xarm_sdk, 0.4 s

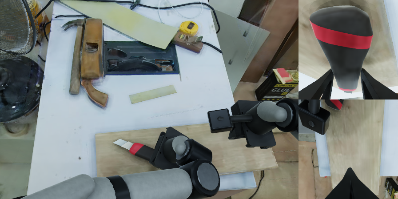R 434 -212 147, 1 18 -98, 100 0 1, 0. L 430 -37 42, 16 34 -93, -89 45 1, 38. Camera 240 59 713, 47 -12 -87, -8 -99 9
right.set_servo_cartesian([434.5, -212.2, 146.8, 179.7, -10.1, 90.1])
right.set_gripper_position(0)
left.set_servo_cartesian([429.9, -37.2, 42.4, 179.6, 22.0, -116.8])
left.set_gripper_position(362)

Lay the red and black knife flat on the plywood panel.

right.set_servo_cartesian([434.5, -212.3, 146.8, 179.7, -10.1, 90.0])
left.set_servo_cartesian([431.9, -38.2, 37.1, 180.0, 22.4, -117.1])
left.set_gripper_position(0)
